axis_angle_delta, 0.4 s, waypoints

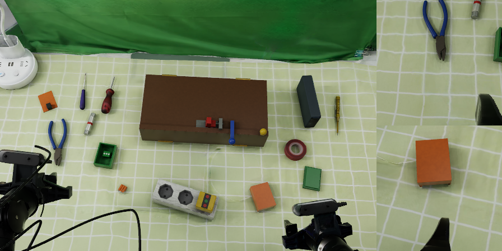R 215 -235 109, 53 16 -83, 27 -96 -1, 68. L 254 330 182, 59 0 -81, 0 -100 0, 24. Camera 11 9 1027, 42 3 -91, 7 -100 0

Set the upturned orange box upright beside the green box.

right position: 2.9 3.7 -1.8; rotation: -0.28 0.92 0.27 11.0; gripper: 6.8
left position: -0.6 0.0 -0.6; rotation: -0.32 0.89 -0.33 1.6; gripper: 2.3
